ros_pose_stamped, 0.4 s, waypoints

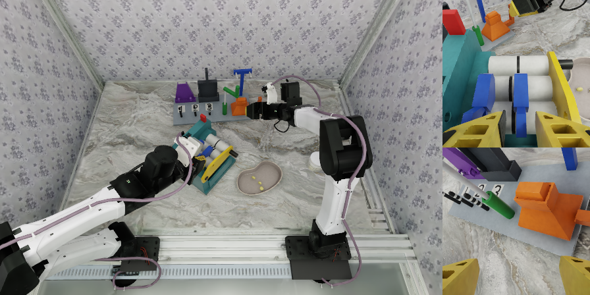R 497 -126 100, 49 67 -56, 45 -74 -49, 61. L 242 74 193, 68 -54 -49, -63 -78 0, 22. Camera -112 -3 855, 50 1 -86, 0 -100 -1
right_pose: {position: {x: 0.4970, y: -0.1262, z: 0.0998}, orientation: {x: -0.874, y: -0.132, z: -0.329, w: 0.333}}
right_gripper: {position: 0.0613}
left_pose: {position: {x: 0.2421, y: 0.0736, z: 0.1933}, orientation: {x: 0.815, y: -0.288, z: 0.475, w: 0.165}}
left_gripper: {position: 0.0219}

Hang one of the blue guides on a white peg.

right_pose: {position: {x: 0.4968, y: -0.1260, z: 0.0996}, orientation: {x: -0.874, y: -0.132, z: -0.328, w: 0.333}}
right_gripper: {position: 0.0600}
left_pose: {position: {x: 0.2423, y: 0.0728, z: 0.1924}, orientation: {x: 0.813, y: -0.292, z: 0.475, w: 0.166}}
left_gripper: {position: 0.0222}
